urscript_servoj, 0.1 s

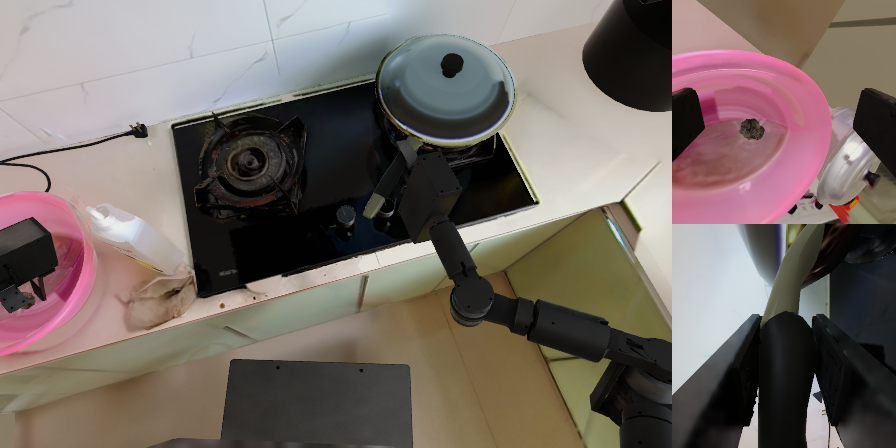R joints 141 -62 3 96 -33 -51 16, 572 -179 180, 94 31 -15, -19 9 -98, 24. L joints -150 -47 154 -117 -88 130 52, 252 478 190, -36 34 -87, -72 50 49, 86. Camera 159 -76 832, 37 3 -93, 3 -100 -2
servoj([2.4682, -1.0783, 0.0527, 1.6737, -0.5846, -0.8967, 0.2747]) # right
rq_move(185) # right
servoj([-2.6212, -0.8219, 2.6801, -2.0376, -1.5283, 2.2768, 0.9070]) # left
rq_move(0) # left

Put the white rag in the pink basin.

rq_move(255) # right
servoj([-2.6283, -0.8255, 2.6869, -2.0404, -1.5352, 2.2810, 0.9106]) # left
